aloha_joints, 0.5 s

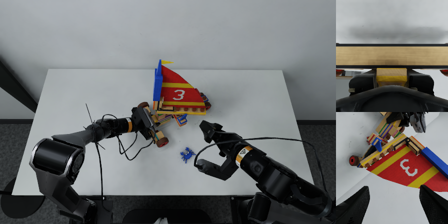R joints 63 52 -56 -33 54 -86, 206 -120 315, 70 40 -59, 11 76 64, 69. L joints -17 102 -42 73 -38 -40, 336 61 71, 38 -71 -59, 88 47 0, 31. Camera -4 14 884, 42 -1 -91, 1 -100 1
[-0.289, 1.784, -0.738, 1.282, -0.666, -0.696, 0.31, 1.104, 0.909, -0.978, -0.583, 0.941, -1.504, 0.69]

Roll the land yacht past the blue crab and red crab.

[-0.328, 1.750, -0.768, 1.258, -0.638, -0.727, 0.16, 1.104, 0.909, -0.978, -0.583, 0.941, -1.504, 0.69]
